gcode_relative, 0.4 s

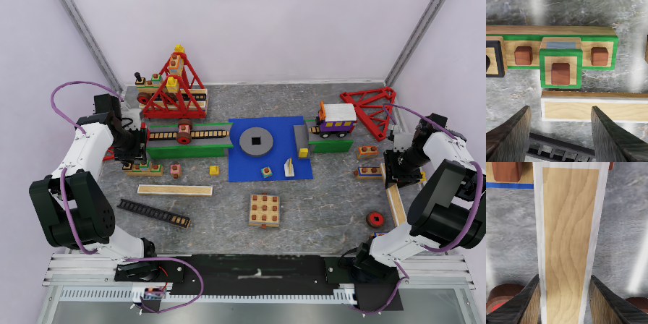R 247 -436 65, 15 1 -99, -1 -100 -1, 31. L 320 371 108, 35 0 -94, -1 -100 -1, 39. Camera -110 4 850, 49 3 -87, 1 -100 -3

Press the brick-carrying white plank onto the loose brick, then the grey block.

T1 G91 G1 X-0.3 Y0.3 Z0.1 A0.0 B0.2 C0.0 S17.7
T2 G91 G1 X0.0 Y0.0 Z0.0 A0.0 B0.0 C0.0 S38.9
